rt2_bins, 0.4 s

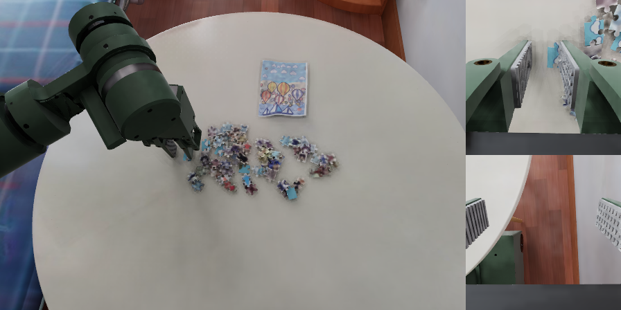R 321 -433 131, 32 1 -95, -2 -100 -2, 85. L 545 114 18, 12 0 -99, 0 -100 0, 24. Camera 279 -48 604, 41 10 -91, 12 -99 -6

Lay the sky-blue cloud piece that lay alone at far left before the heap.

0 128 128 128 128 128 128 0 128 126 130 128 128 128 183
